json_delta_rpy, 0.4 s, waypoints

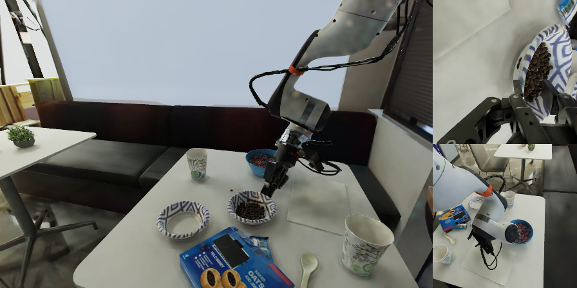R 524 -28 50, 16 68 -72, 18 70 69, 30. Camera 328 522 471, 54 -74 -40, -82 -57 -2

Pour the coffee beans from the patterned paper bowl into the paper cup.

{"arm": {"position": {"x": 6.9, "y": 7.0, "z": -22.8}, "rotation": {"roll": -1.6, "pitch": -0.2, "yaw": 0.0}, "grip": 0.33}}
